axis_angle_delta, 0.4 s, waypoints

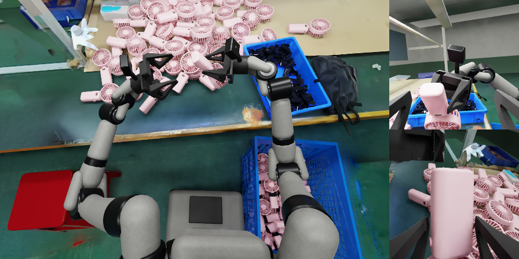R 545 26 212, 17 96 -21, 96 -11 26, 50. L 486 132 259, 17 -90 40, -97 -21 -7, 89. Camera 124 47 678, 38 2 -93, 3 -100 -2

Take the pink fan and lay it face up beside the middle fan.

right position: -3.5 1.7 3.5; rotation: 0.97 0.06 0.24 15.0; gripper: 0.9
left position: 0.0 0.0 0.0; rotation: 0.65 0.62 -0.45 0.1; gripper: 9.0
